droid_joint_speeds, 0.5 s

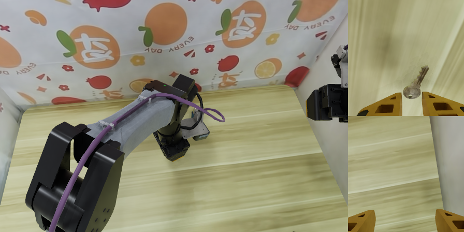R joints -21 75 84 -75 -5 -12, 265 -319 248, 41 -6 -91, -15 -99 0, 54. L joints -35 113 84 -59 5 36, 300 6 51, -1 -8 -100, -94 -33 4, 15. Camera 1 39 695, 54 -6 -84, -11 -99 0

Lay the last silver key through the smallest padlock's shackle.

[0.00, 0.00, 0.00, 0.00, 0.00, 0.00, 0.41, -0.21, 0.09, 0.11, 0.22, -0.31, -1.70, 0.88]
